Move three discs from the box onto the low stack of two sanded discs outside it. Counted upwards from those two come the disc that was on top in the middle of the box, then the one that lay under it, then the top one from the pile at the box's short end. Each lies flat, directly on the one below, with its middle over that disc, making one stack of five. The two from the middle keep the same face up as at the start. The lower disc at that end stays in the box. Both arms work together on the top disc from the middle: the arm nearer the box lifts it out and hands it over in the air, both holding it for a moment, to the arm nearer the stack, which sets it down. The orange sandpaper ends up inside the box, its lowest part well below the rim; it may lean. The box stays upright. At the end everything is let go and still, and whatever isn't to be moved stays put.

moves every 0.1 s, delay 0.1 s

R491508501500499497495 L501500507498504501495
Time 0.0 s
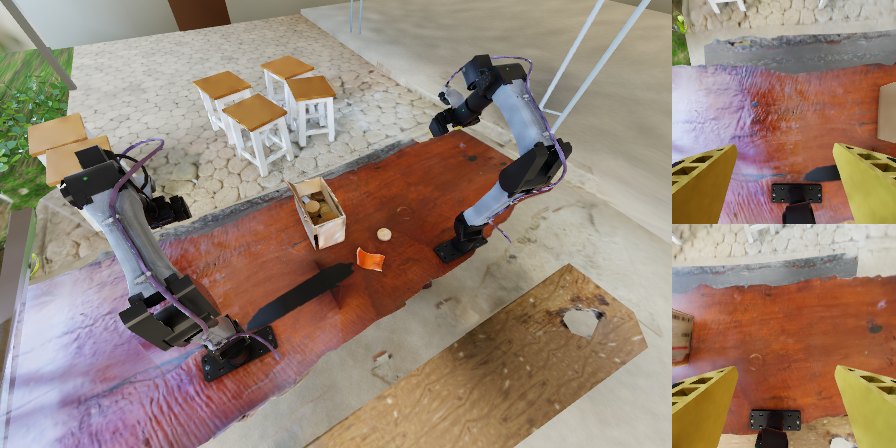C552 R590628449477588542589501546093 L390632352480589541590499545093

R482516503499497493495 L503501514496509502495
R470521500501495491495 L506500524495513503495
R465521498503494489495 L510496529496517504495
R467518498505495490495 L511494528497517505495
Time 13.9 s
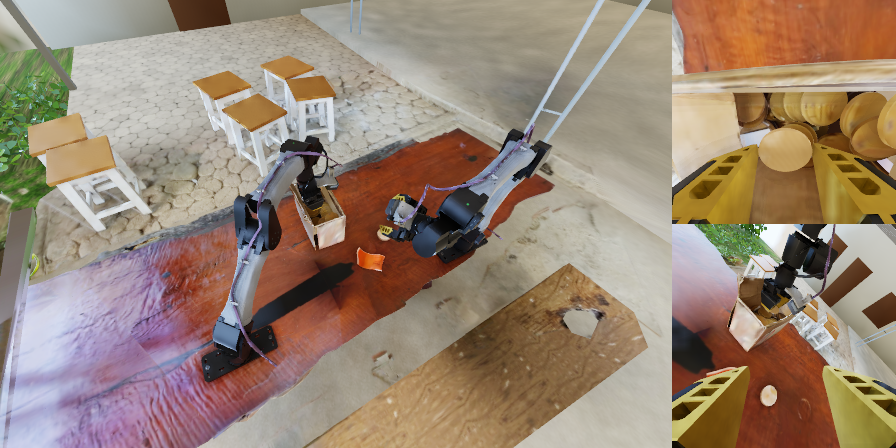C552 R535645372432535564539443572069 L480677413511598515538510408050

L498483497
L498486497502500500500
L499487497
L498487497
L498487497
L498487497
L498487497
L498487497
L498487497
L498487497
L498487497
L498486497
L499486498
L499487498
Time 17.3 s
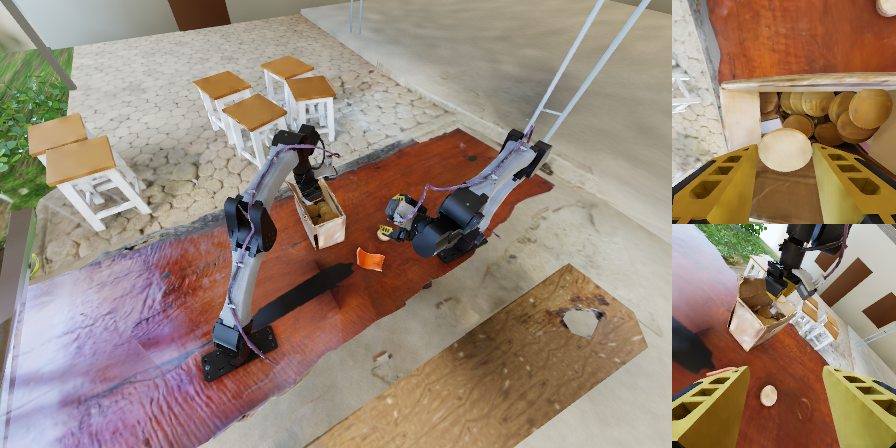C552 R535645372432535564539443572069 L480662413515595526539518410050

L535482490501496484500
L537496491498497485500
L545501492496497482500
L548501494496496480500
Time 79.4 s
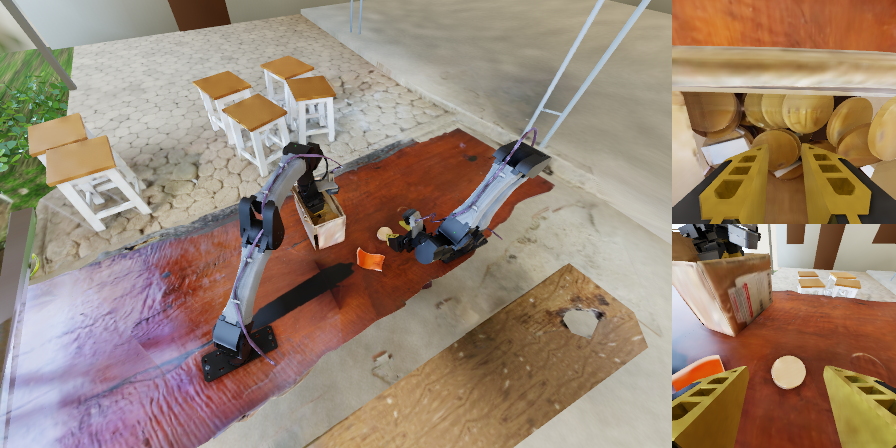C552 R549685388433533566570499571071 L482682408516599501544494410035

L493476514512498502513
L492479517512498502500
L491480519513498503500
L491481520513498503500
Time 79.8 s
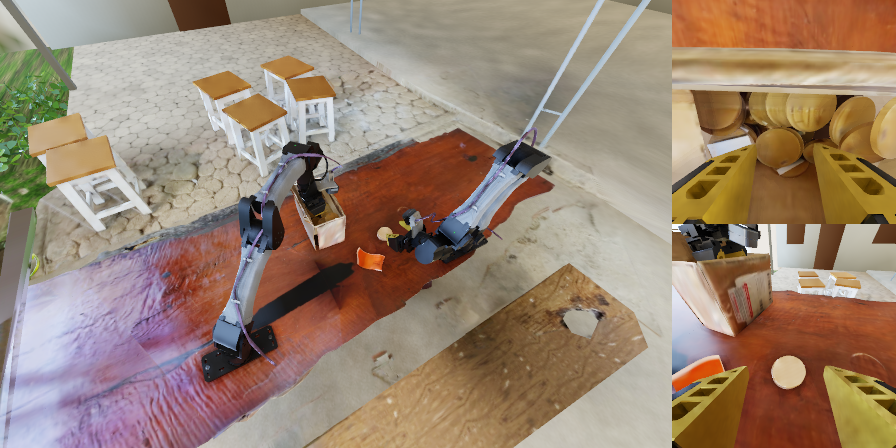C552 R549685388433533566570499571071 L482682409515599502544495410053

L493484518512498503500
L494486516510498502500
L497487512508499501500
L498488508506499500500
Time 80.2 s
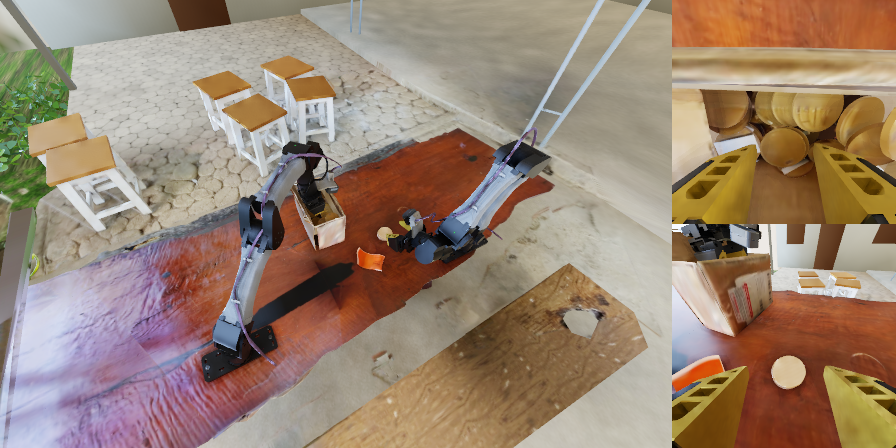C552 R549685388433533566570499571071 L481682410513599504544498410053

L499488508506500500500
L499488509507499500500
L499488509507499500500
L498488509507499500500
L498488509506499500500
L497489509506499500500
L498488509507499500500
L498489509506499500500
L498489509506499500500
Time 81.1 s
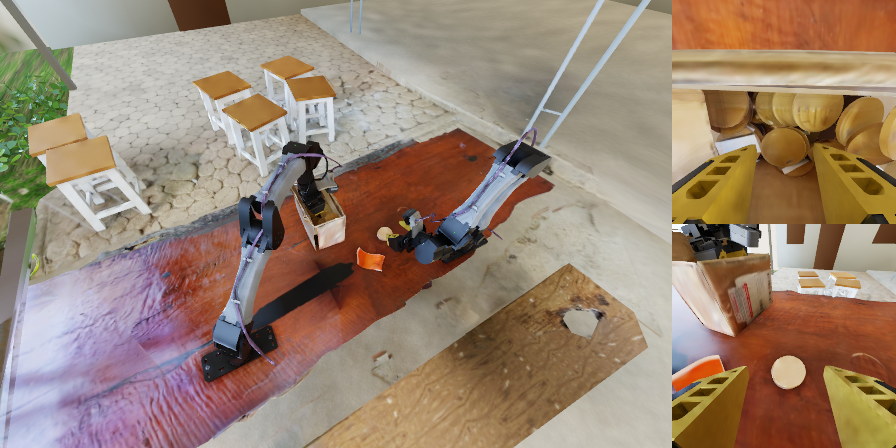C552 R549685388433533566570499571071 L481682410513599505544498410053

L498489509507499500500
L498489509507499500500
L498489509506499500500
L498486510507499500500
L498485511508499499500
L498487510507499500500
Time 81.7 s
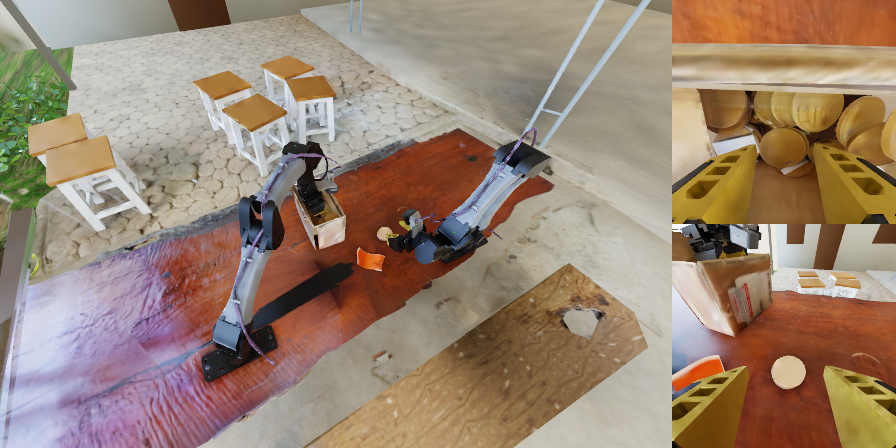C552 R549685388433533566570499571071 L481682410513599504544498410053

L498488510507499500500
L499488509507499500500
L498487510507499500500
L498487510507499500500
L498488510507499500500
L498488510507499500500
L498488510507499500500
L498488510507499500500
L498488510507499500500
L498488509506499500500
L498488507506499500500
L498489505505500500500
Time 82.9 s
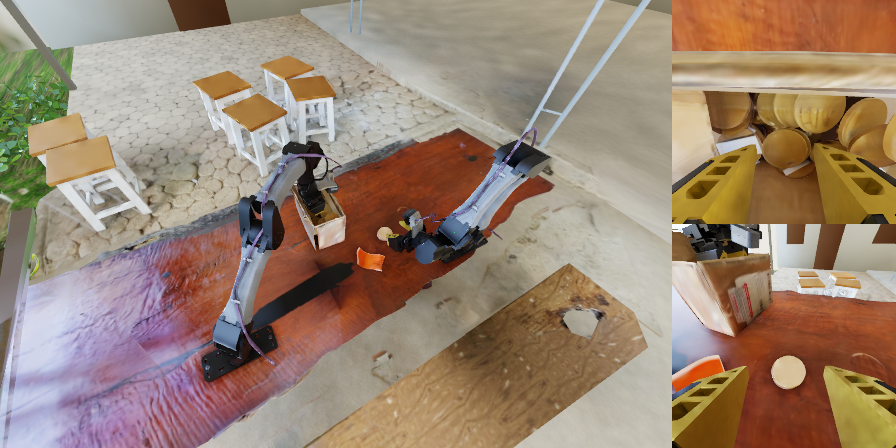C552 R549685388433533566570499571071 L481682411513599505544499410053

L498489505505500500500
L498491503503500500500
L498494502
L498495502
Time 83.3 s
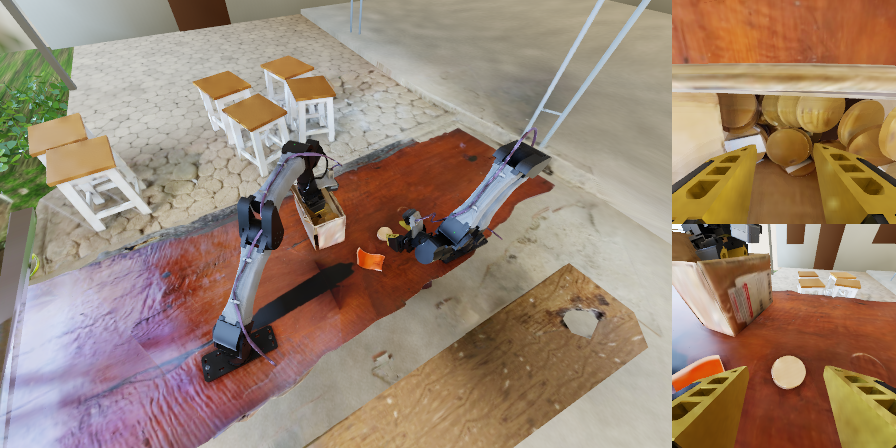C552 R549685388433533566570499571071 L481680412514599508544501410053

L498495502
L499497498500500500500
L501499494497500499500
L500501494497500499500
L501503494497500499500
L501506495496500500500
L500509495496500500500
L500511497496500500500
L499514497496500501500
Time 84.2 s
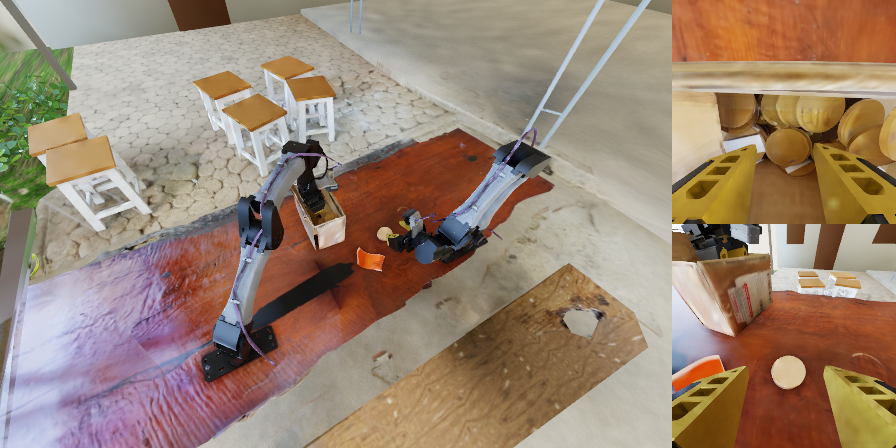C552 R549685388433533566570499571071 L481681411514599507544500410053

L500517497495500501500
L499520497494500502500
L499521497494500502500
L499524496494500502500
L498526494493500502500
L498526494492500502500
L499521496494500502500
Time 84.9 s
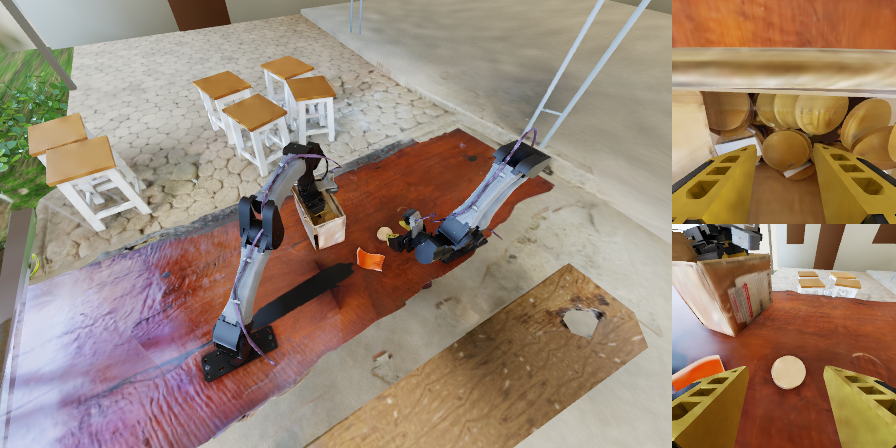C552 R549685388433533566570499571071 L481683411513599505544499410053

L500518498495500501500
L500518499496500501500
L500517499496500501500
L500518499496500501500
L500518499496500501500
L500518499496500501500
L500518498496500501500
L500518498495500501500
L500517498495500501500
L500517498495500501500
L500517498496500501500
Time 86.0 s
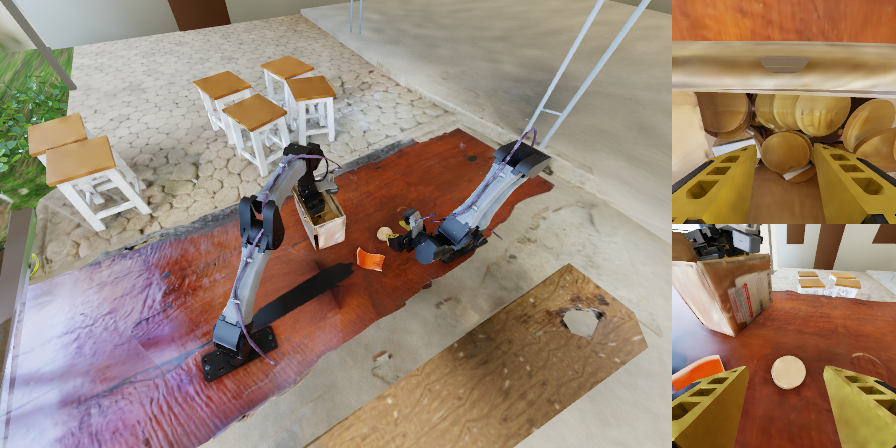C552 R549685389433533566570499571071 L481684411513599504544498410053

L500517498496500501500
L500517498496500501500
L499523496494500502500
L499528495493500502500
L498531494492500502500
L498534494491500503500
L498536493490500503500
L498539492490500503500
L498540493490500503500
L498543492489500503500
L497546491488500504500
L497546491488500504500
L497546491488500504500
L498546491488500504500
L498546491488500504500
L497546492488500504500
L497546492489500504495
L497546492489500504495
L498545492489500504495
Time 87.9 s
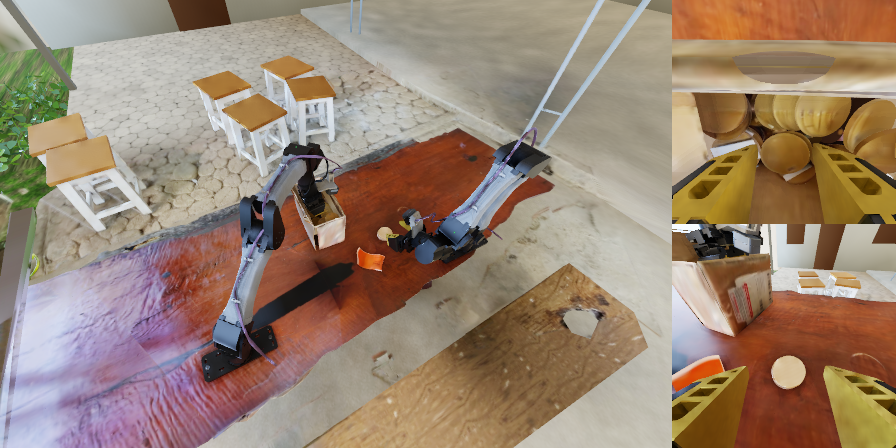C552 R549685389433533566570499571071 L481684411513599504544498410050

L497544491488500504495
L497544491488500504495
L497544492489500504495
L497544492489500504509
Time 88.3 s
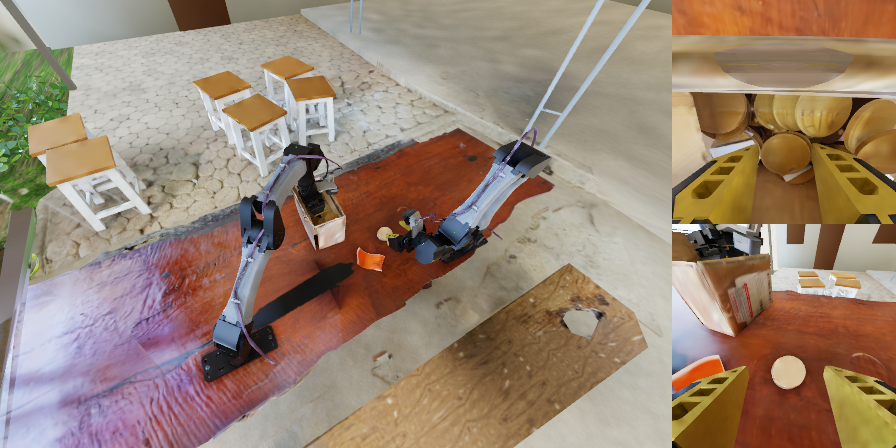C552 R549685389433533566570499571071 L481684411513599504544498410049

L497544492489500504500
L497544491489500504500
L497544491489500504500
L497544491489500504500
L497544491489500504500
L497544491489500504500
L497544491489500504500
L497534494491500503500
L498524497494500502500
L499515499497500501500
L501506501499500500500
L501500501501500500500
L501493502502500499500
L501490502503500499500
L501487502504500499500
L501483502504500498500
L500479502505500498500
L500473502507500497500
L501467502508500497500
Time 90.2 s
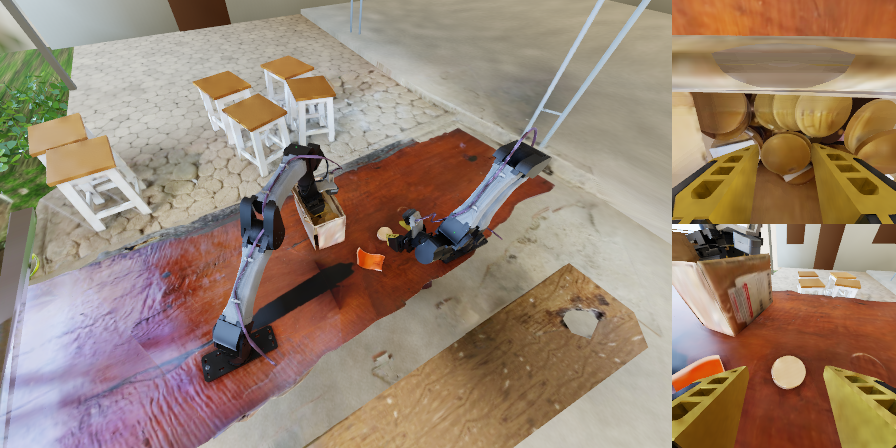C552 R549685389433533566570499571071 L481684411513599504544498410049

L501464502509500497500
L501466502508500497500
L501475501506500498500
L500482502504500498500
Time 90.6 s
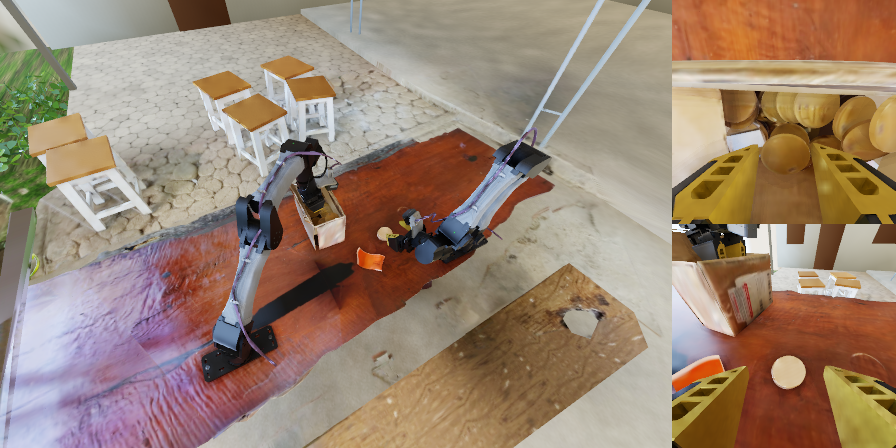C552 R549685389433533566570499571071 L481678411514599508544501410049

L500484501504500498500
L500484502504500498500
L501485501504500499500
L501485500503500499500
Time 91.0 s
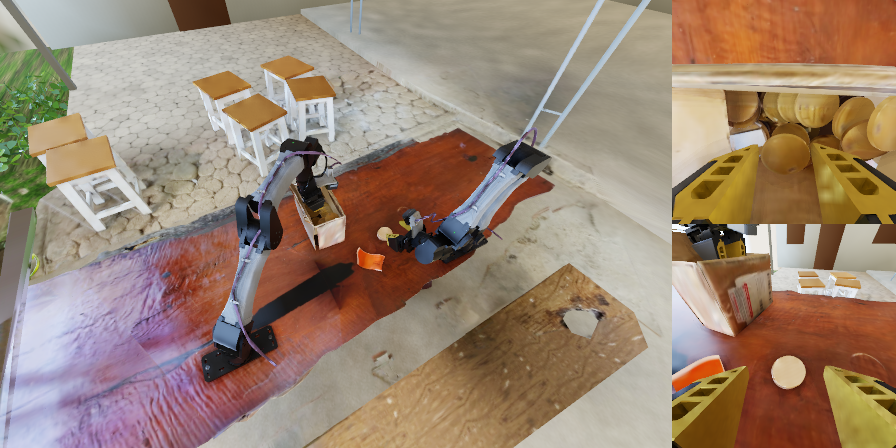C552 R549685389433533566570499571071 L481678411515599509544502410049

L501485500503500499500
L500485501504500499500
L500488501503500499500
L499489500
L499489499
L499489499
L500489499
L500489499
L500489499
L499489499
L499489499
L499489499
L499489499
L499489499
L499489499
L500489498
L500489498
L500489499
L499489499
L499489499
L499489499
R501506492497498497500 L500484499504500499500
R503512484494495494500 L500478499505500498500
